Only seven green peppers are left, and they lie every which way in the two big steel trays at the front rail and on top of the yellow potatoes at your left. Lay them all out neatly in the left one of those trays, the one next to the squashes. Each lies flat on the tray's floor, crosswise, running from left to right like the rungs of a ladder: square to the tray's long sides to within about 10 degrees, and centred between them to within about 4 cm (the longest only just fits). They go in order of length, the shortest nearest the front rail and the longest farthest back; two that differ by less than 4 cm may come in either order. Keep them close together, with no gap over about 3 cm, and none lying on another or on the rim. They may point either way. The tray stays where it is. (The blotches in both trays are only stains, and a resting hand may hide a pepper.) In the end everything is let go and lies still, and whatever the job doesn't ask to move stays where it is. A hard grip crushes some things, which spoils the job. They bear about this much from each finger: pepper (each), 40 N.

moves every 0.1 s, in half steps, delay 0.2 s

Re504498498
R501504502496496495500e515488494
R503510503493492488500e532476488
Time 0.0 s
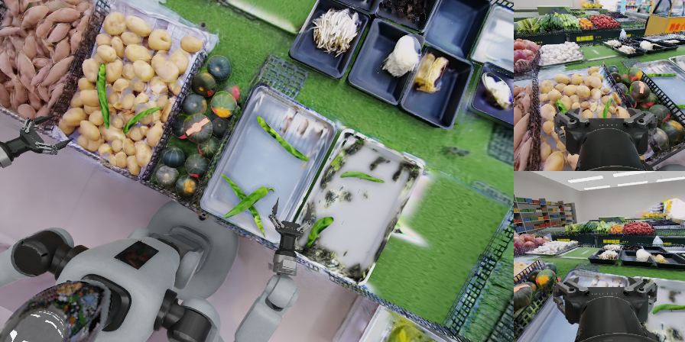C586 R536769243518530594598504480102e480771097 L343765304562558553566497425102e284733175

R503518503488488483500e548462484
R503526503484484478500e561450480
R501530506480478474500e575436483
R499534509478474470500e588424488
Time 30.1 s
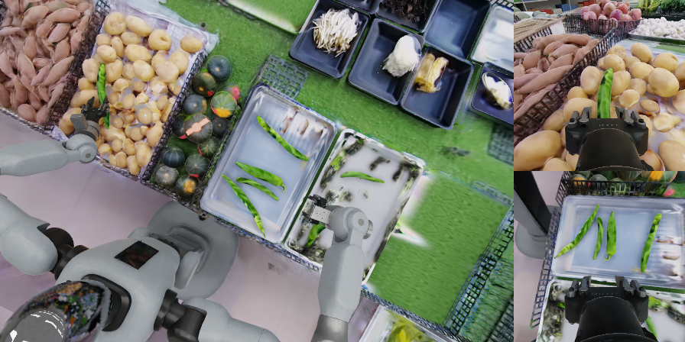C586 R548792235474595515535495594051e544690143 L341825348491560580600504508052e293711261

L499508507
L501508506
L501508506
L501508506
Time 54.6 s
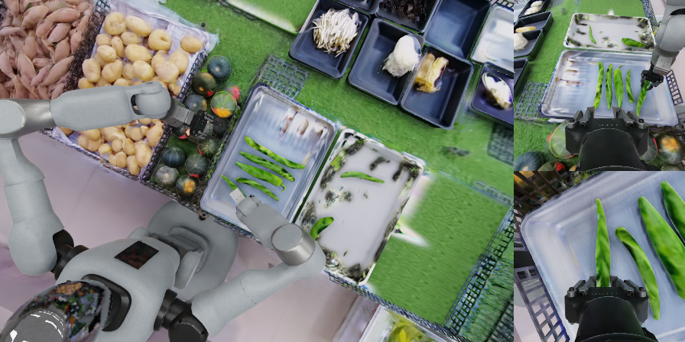C586 R492853236493599509577500564026e532697208 L472781299554583485461509408039e346693292

R500500500500500500475
R500468500500500500475
R501434502
R514416533505492496490
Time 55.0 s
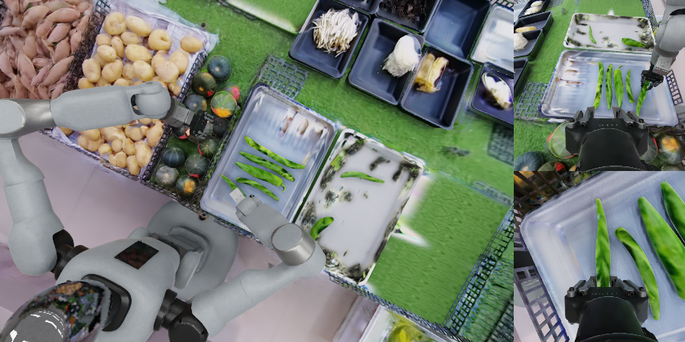C586 R492851236493599508577500563025e532694207 L472781299554583485461509408039e346693292

R530416559508482492490
R543418580509476490490e460416504
R549422583510474489490e454420509
R554424590514474487490
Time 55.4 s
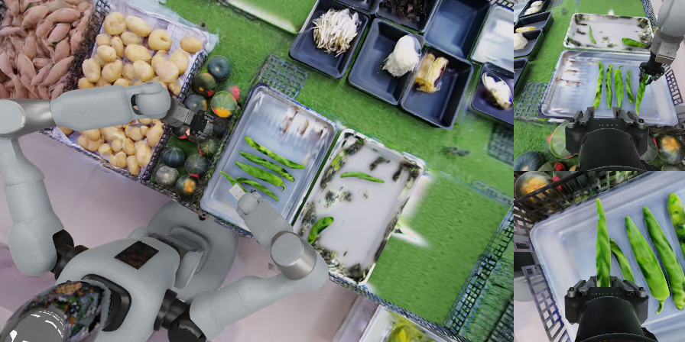C586 R496835245495599511570496571025e529681204 L472781299554583485461509408039e346693292

R552426586514474487490
R549428590515474489490
R549428590513474490490
R547436580511478491490
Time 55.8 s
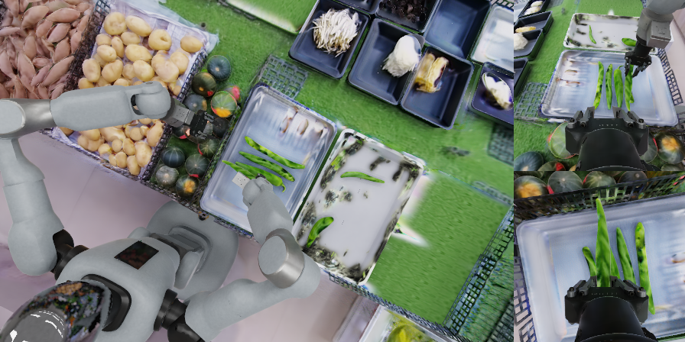C586 R505821262499598520554484583025e522669204 L472781299554583485461509408039e346693292

R542442571512480493490
R525468539507490495490
R513488514
hold
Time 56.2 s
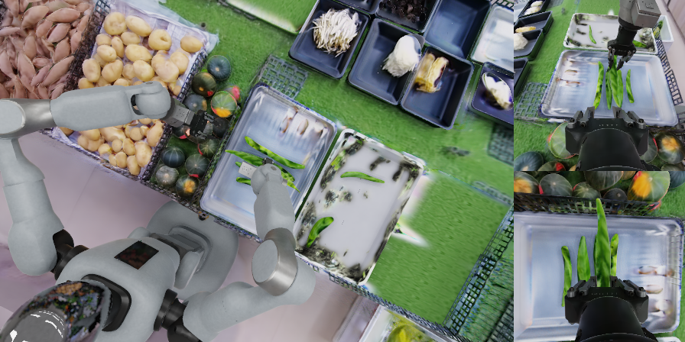C586 R512810275500596527542476588025e519665203 L472781299554583485461509408039e346693292

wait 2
R505506507e502508506
R513524529502498499490e509528520
R524546561504496498490e514556538
R533566582504494500490e516582552
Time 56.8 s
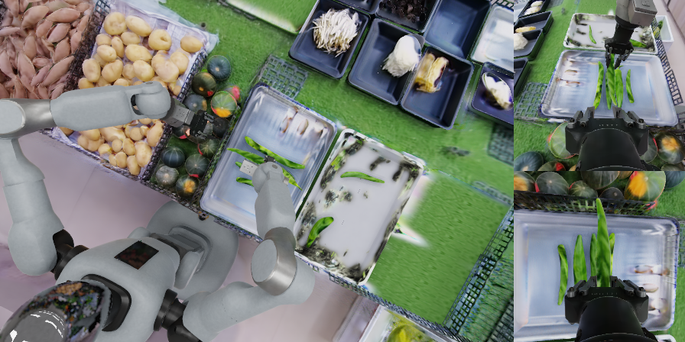C586 R513812277501596527541475588025e520668206 L472781299554583485461509408039e346693292

R539582590e516602556
R543594584502498499490e514614553
R540596574e511616545
R538592558e506608534
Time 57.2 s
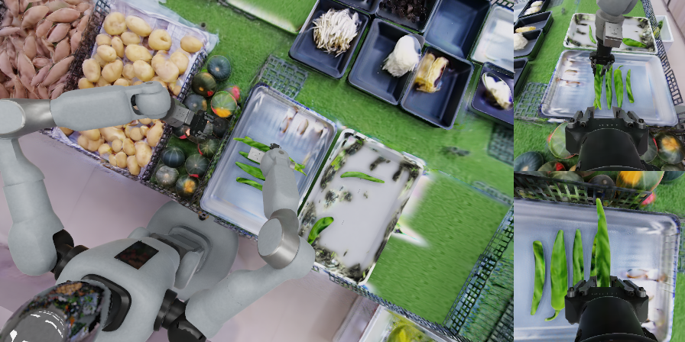C586 R520828293500596528538474589025e522684214 L472781299554583485461509408039e346693292

R533574540501502497490e501586523
R521546524e501554513
R507518512e500522504
R503502507
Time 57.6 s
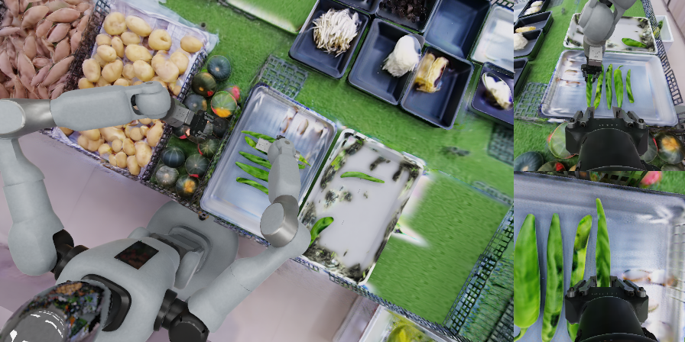C586 R526843300501596528538474589025e523701220 L472781299554583485461509408039e346693292

R502498506
R502498506
R502500504
hold
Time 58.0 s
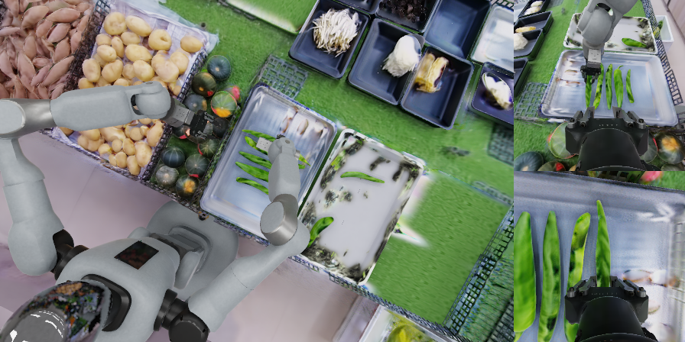C586 R526843301501596528538474589025e523703221 L472781299554583485461509408039e346693292

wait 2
R501498502502500499514
R501498502502500499514
R500498500500500500512
R498496496
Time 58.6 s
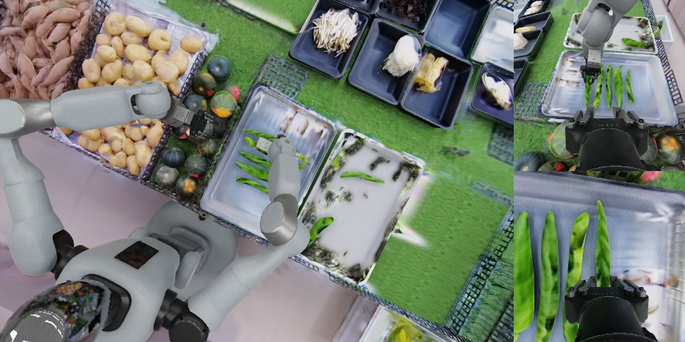C586 R527843301502596529538472588035e523702220 L472781299554583485461509408039e346693292

R499470498
R499446498
R522424491501498497500e520446465
R543418479501496493500e522438456
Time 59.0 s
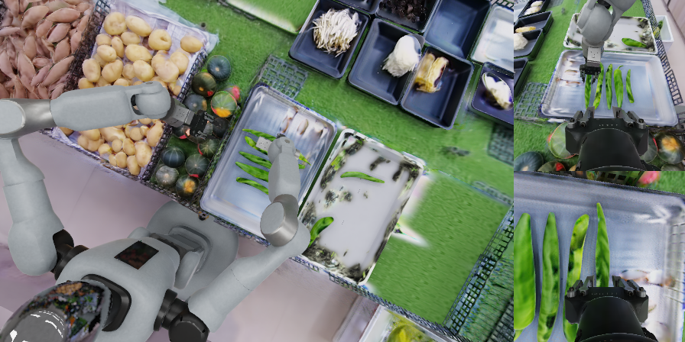C586 R526838301502596529538473589038e524698218 L472781299554583485461509408039e346693292

R556426474503494488500
R555438472503492486500
R532470478501496493500
R510490489
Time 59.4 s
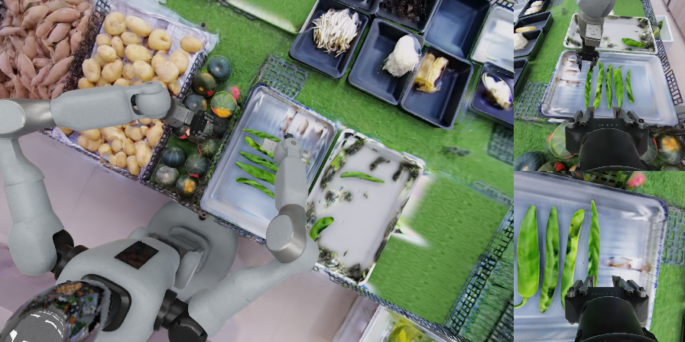C586 R536823298508595531531468590038e527689212 L472781299554583485461509408039e346693292

R497502493
R500502496
R503502497
R503502497
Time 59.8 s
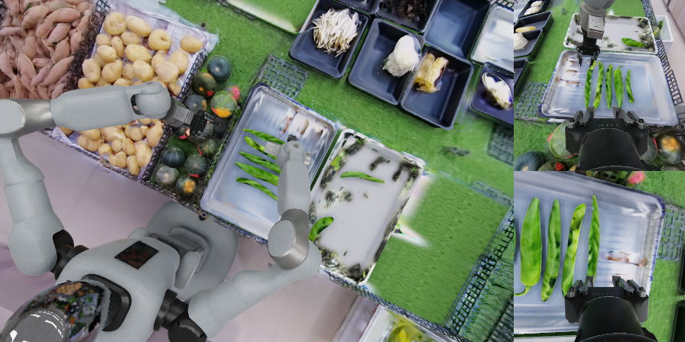C586 R537822297508595531531468590038e527686210 L472781299554583485461509408039e346693292

hold
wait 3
R514498503e505504496
R557496506506500499500e519514483
R620492505511498500500e535528465
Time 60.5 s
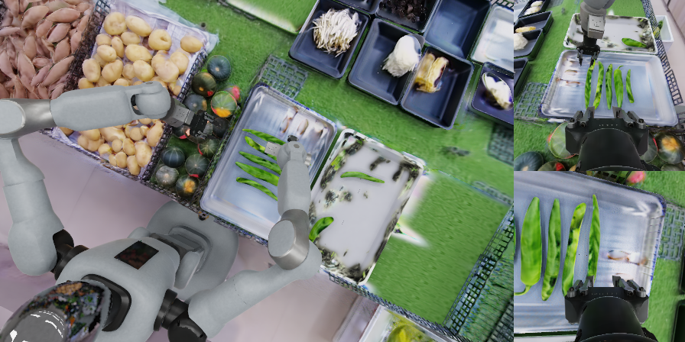C586 R538822296508595531531468590038e529687209 L472781299554583485461509408039e346693292

R681490485512500497500e547542447
R726490449510502493500e554550433
R742494405505502491500e553552425
R740498364497502488500e546552424
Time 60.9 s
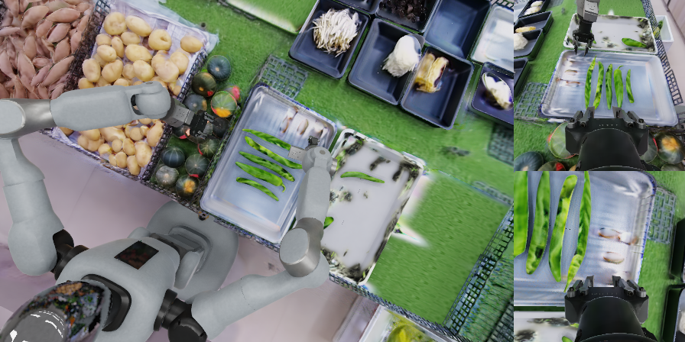C586 R568820294507592539527461588038e536694200 L472781299554583485461509408039e346693292

R714498345493502488500e535546430
R665496357492502491500e526534443
R602496402492504492500e515520465
R542498460e505508487
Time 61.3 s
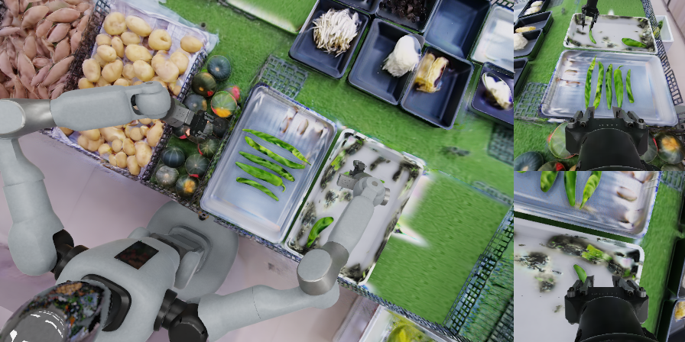C586 R609820266513593535523463590038e543701188 L472781299554583485461509408039e346693292

R507500495
hold
hold
R500498504
